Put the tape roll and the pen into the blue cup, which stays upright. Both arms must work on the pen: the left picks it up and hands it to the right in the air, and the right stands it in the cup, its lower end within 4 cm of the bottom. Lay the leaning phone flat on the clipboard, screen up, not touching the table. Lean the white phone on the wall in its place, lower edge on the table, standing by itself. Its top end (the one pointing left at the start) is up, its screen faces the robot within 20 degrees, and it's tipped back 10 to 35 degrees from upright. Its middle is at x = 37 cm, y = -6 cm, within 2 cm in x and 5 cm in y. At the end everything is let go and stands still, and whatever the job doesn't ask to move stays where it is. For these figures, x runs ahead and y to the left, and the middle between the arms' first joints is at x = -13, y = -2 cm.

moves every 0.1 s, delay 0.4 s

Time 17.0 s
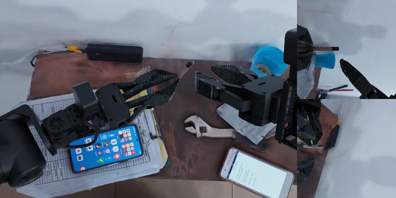C572 R525651312444560557583537542041e615632219 L516666315589508545545501411009e398625238

hold
hold
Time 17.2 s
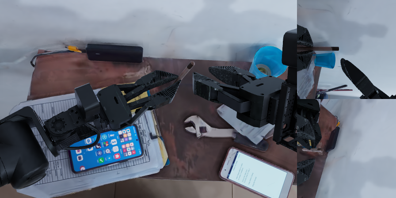C572 R524651311443560557582538542041e614632219 L517667315589507545545501411009e399626238

hold
R496506504
R491511509
R486513512
R485513514
R487509511
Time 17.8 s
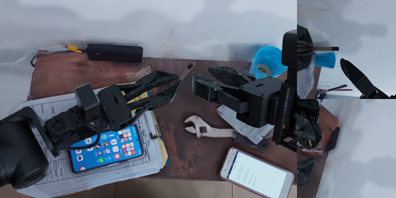C572 R524653312444560557583538542041e613633220 L517667315589507545545501411009e399626238

R490505507
R495500504501499501460
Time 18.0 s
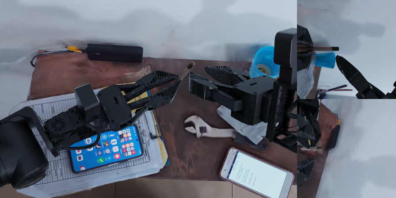C572 R522655314444560557583538542041e612634220 L517667315589507545545501411009e399626238

R498499502501499501460
R500498502501500500470
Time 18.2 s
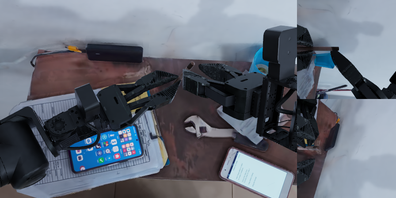C572 R519659317443560556582538542041e609636223 L517667315589507545545501411009e399626238

R501499501500500500490
R501499500500500500492
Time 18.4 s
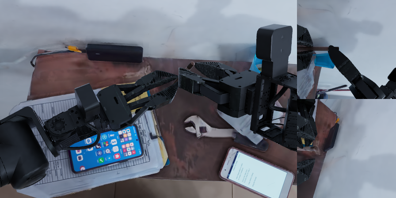C572 R518659317443560556582539542031e608636223 L517667315589507545545501411009e399626238

R500499500500500500492
R500499500500500500492
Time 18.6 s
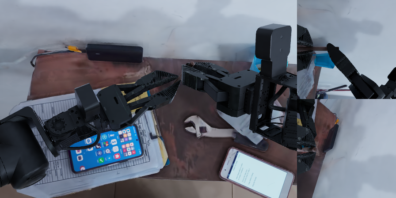C572 R518659318443559556582539543009e608636223 L517667315589507545545501411009e399626238

L500500500500500500522
L500500500500500500522
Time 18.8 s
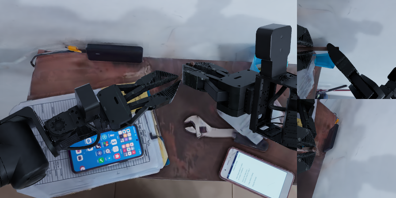C572 R518659318443559556582539542009e608636223 L517667315589507545545501411009e399626237

L500500500500500500519
L500500500500500500508
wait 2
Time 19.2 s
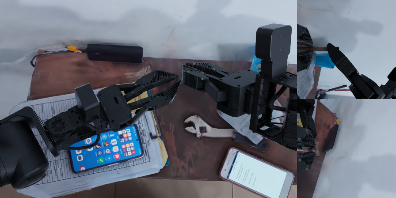C572 R518659318443559556582539542009e608636223 L517667315589507545545501411016e399626237

hold
hold
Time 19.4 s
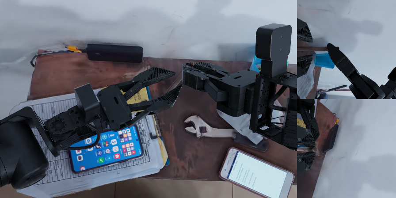C572 R518659318442559556582539542009e608636223 L517667315589507545545501411029e399626237

R508493503501500498492 L495498497500500500511
R516485504502500496492 L489496494500500500511
